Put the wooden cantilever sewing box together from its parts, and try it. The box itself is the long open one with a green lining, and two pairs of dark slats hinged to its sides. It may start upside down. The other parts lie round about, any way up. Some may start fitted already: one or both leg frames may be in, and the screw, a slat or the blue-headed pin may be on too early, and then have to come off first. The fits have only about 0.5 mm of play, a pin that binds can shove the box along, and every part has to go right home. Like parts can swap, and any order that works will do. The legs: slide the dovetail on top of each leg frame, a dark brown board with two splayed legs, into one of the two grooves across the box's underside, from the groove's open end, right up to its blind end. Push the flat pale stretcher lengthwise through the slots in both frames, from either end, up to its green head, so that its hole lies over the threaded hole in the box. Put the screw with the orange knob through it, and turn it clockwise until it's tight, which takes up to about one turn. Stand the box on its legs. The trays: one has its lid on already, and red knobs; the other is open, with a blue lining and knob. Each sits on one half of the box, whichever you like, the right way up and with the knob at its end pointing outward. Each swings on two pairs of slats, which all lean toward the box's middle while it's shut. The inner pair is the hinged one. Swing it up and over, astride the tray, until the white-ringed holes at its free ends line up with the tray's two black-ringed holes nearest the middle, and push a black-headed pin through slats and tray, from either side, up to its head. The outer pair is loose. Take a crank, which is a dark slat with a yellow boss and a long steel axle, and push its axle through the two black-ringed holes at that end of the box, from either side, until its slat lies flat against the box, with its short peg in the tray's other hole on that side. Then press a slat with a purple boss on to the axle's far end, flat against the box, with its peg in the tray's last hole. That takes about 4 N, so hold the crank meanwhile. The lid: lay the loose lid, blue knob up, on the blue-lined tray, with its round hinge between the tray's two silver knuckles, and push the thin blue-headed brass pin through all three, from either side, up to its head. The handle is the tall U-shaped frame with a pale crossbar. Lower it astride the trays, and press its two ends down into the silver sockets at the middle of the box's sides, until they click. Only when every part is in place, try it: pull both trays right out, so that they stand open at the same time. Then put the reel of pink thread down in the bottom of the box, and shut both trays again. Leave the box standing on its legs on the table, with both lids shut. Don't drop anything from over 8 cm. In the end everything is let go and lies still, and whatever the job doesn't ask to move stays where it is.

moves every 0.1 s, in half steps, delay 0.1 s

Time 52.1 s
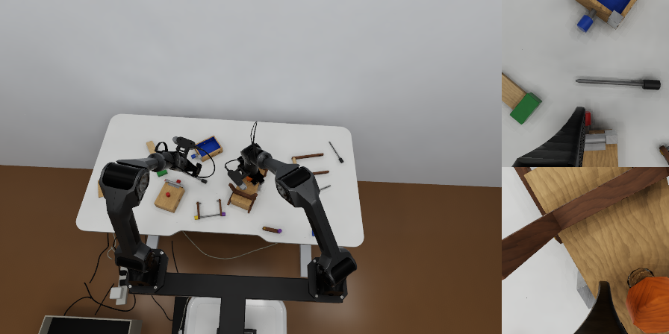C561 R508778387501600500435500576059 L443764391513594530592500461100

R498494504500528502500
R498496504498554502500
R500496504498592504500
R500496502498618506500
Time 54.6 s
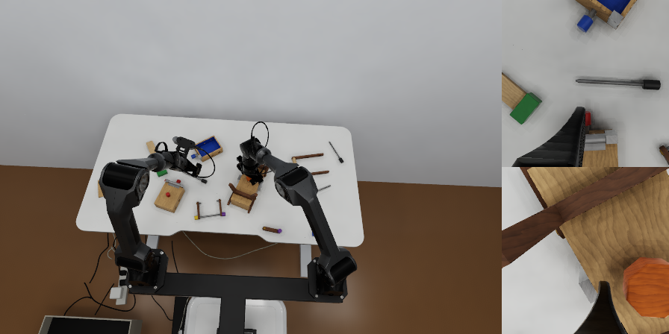C561 R506778387499600501564501423059 L443764391513594530592500461100

R504502498
hold
hold
hold
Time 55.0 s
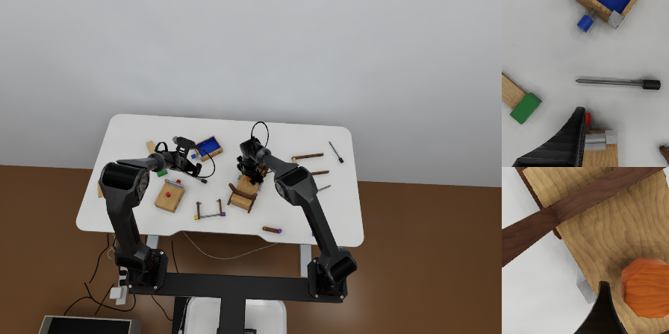C561 R507778386499600500564501423059 L443764391513594530592500461100

hold
R500500500500500498460
R500500500500500498460
R500500500500500500460
R500500500500498500465
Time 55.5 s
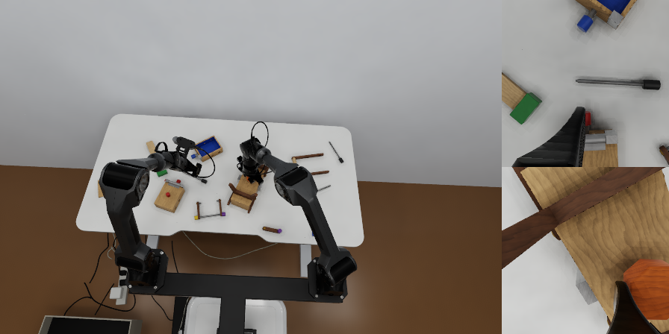C561 R507778386499600500563500423035 L443764391513594530592500461100

R500500500500498500465
R500500500500498500465
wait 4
R500500500500460498490
R502498500500420498490
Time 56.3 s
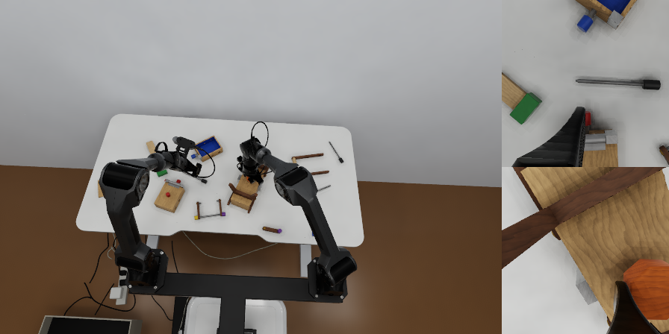C561 R507778386499600500566500425035 L443764391513594530592500461100

R502498500500390498490
R502498502502378498490
R502498502502376498490
R502496504504374498490
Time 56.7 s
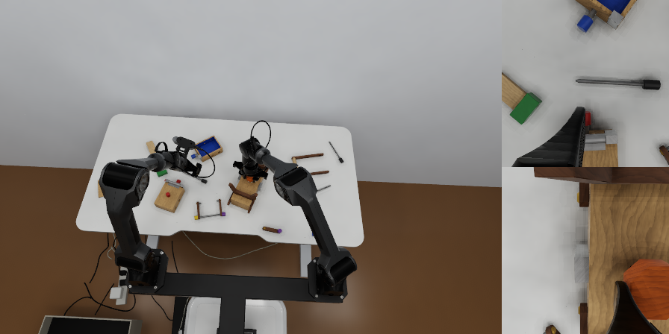C561 R507778386499600499598501478035 L443764391513594530592500461100

R502498504504374496490
R500498504504374498490
R500498502504372498490
R500498502504372498490
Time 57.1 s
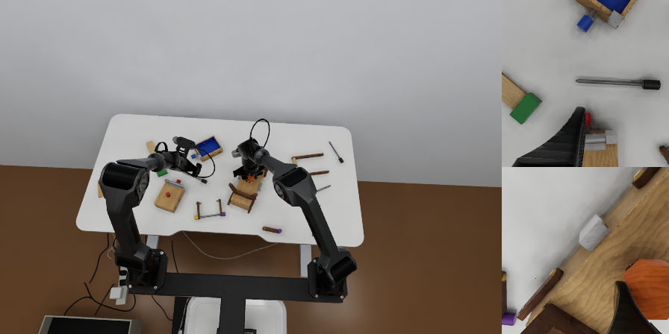C561 R508777386500600498589501546035 L443764391513594530592500461100

R498498502504372498490
R496498500504374500490
R494498500504374500490
R494498500504374500490
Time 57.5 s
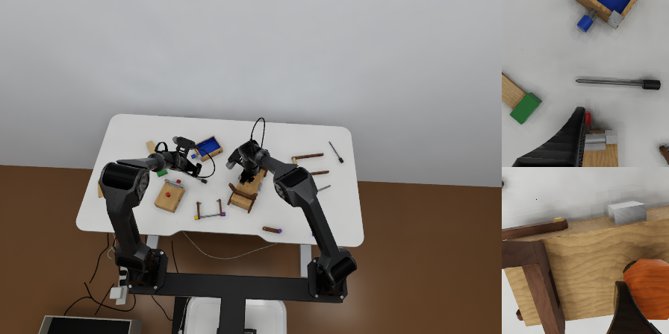C561 R509777387501600498546501589035 L443764391513594530592500461100

R494498500504374500490
R494498500504374500490
R494498500504374500490
R496496500504374500490
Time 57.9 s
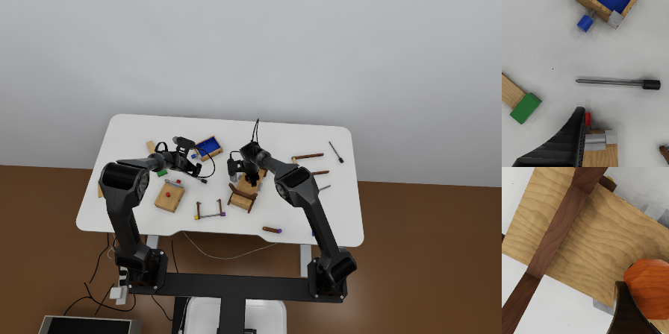C561 R508777387501600499478501597035 L443764391513594530592500461100

R496496500502416500490
R496496500502456502490
R496496500502488502490
R496496500
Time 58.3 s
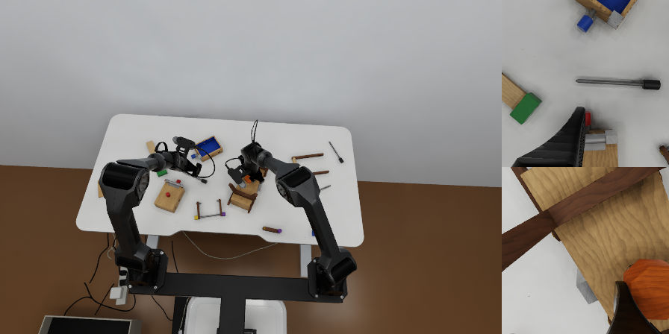C561 R508777387501600500437501578035 L443764391513594530592500461100

R498496498
R498496498
R498496498
R498496500
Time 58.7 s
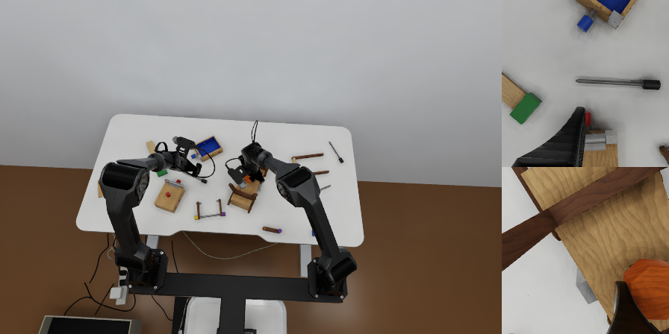C561 R508777387501600500437500578035 L443764391513594531592500461100

R498496500
hold
hold
hold
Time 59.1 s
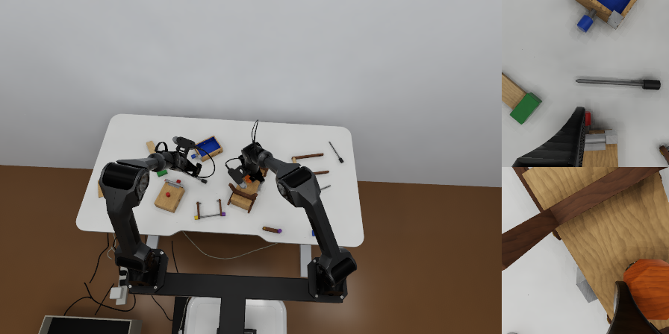C561 R508777387501600501437500578035 L443764391513594531592500461100

hold
R498492500
R498484500
R498478500
R500474498
R500482498
R500490498
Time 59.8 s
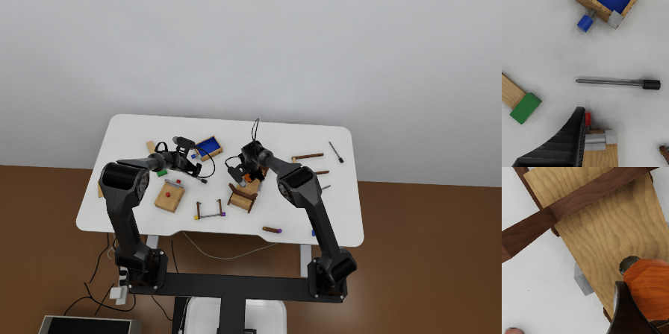C561 R508773388500600502437499578035 L443764391513594530592500461100

R500496498
hold
hold
hold
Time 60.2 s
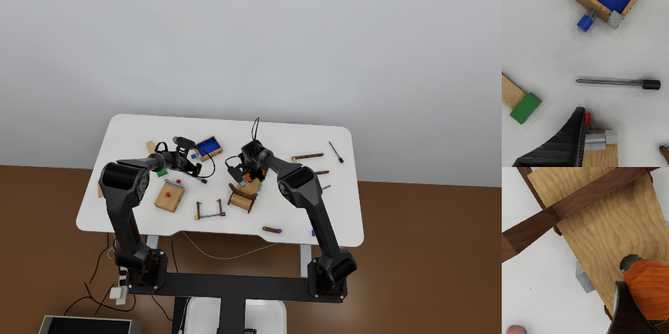C561 R508773387501600501437500578035 L443764391513594530592500461100

hold
hold
hold
hold
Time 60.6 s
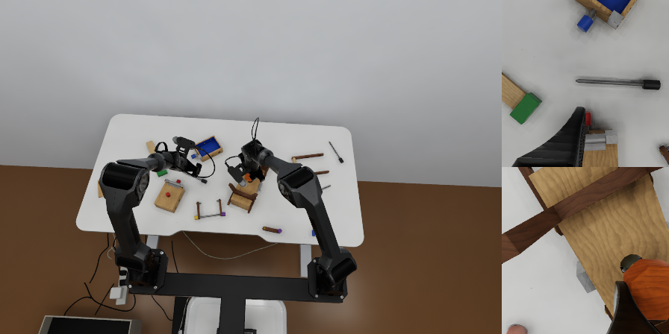C561 R508773387501600501437500578035 L443764391513594530592500461100

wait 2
R512488493498508502490 L518500499
R523476487498516504490 L536500498
R556470469498534506490 L572502496
R582470457496550508490 L600504492
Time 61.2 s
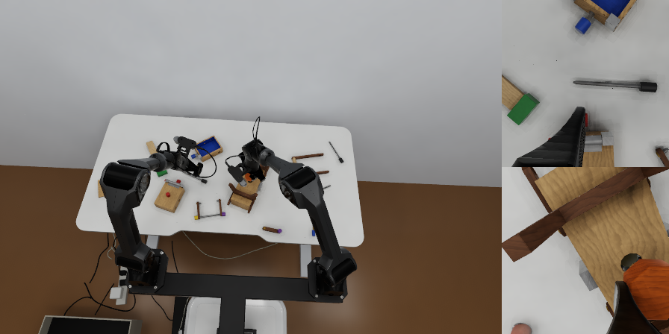C561 R509770385500600500439500579035 L446763392513594531593500462100

R613482447499566510490 L628510489498502498500
R629490441499574512490 L643514484
R637504436499578514490 L651518481
R638516434499580514490 L653518481
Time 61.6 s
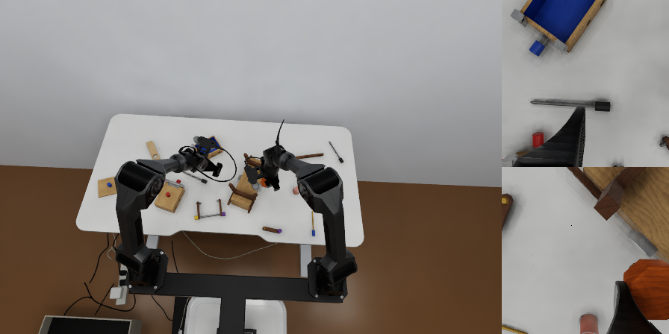C561 R527765375495600499469500595035 L467763391514594532592499461100

R629546441499580514490 L651522483
R619572445499580514490 L649526483
R584596463501570512490 L633532486
R555610479500560508490 L619538487498500502500
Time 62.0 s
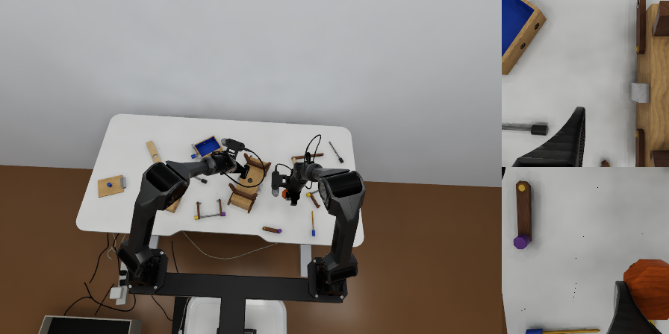C561 R549774364486599501517501599035 L495765390514593532592499461100

R529600490502538504490 L586542491
R518582495502520500490 L560544495
R514558495500510498490 L530534494
R512546495 L512524493
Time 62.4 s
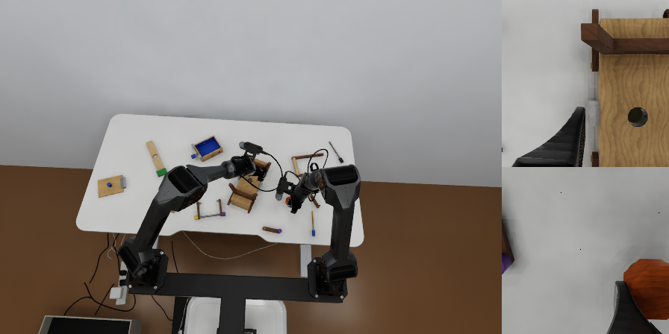C561 R551786363484599504532501595035 L507769390515593532592499462100

R512530495 L502516494
R510518499 L502512494
R510510501 L502512494
R510508501 L502512492
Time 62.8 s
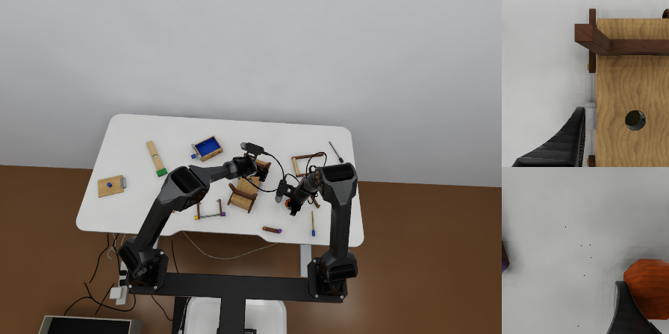C561 R551790362484599503532502595035 L508770390514594532593499462100

R510508501 L500510494
R510508499 L500506496
R508506500
R506504500
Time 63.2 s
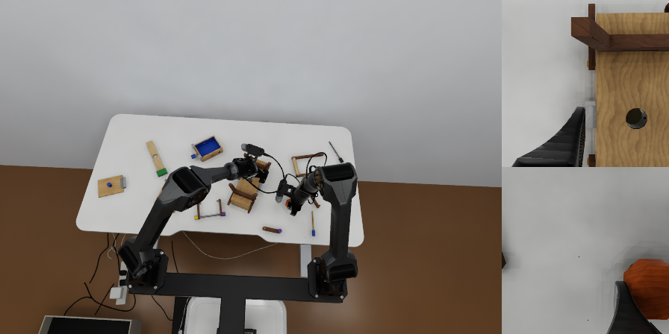C561 R552791363485599504533502594035 L508772390513594532592500461100

R504502498
R504502498
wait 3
R502502498500500500515
R502502498500500500515
R502502498500500500513
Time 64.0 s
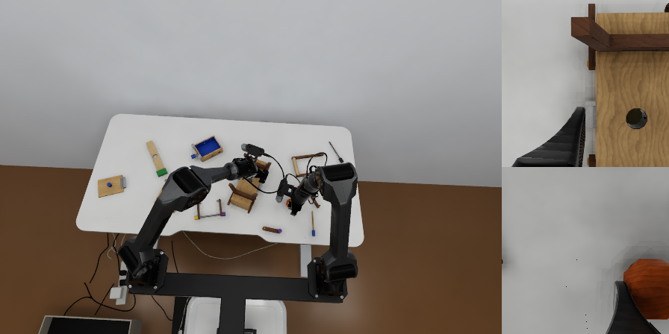C561 R553791363485599504534501594048 L508772390513594532592500461100

R498498496
R496498494
R496498496
R496498498
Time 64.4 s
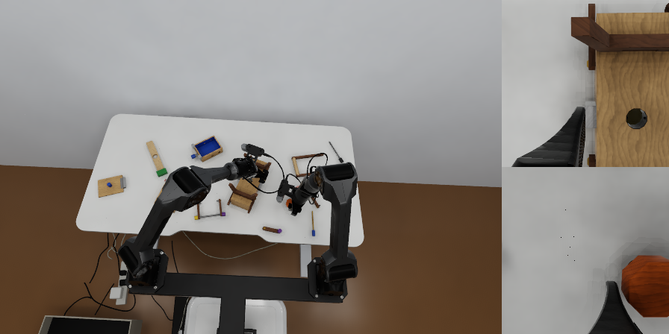C561 R553791363486599504534501594049 L508772390513594532592500461100

R496498498
R498486500
R500472498
R506448498
R510430495
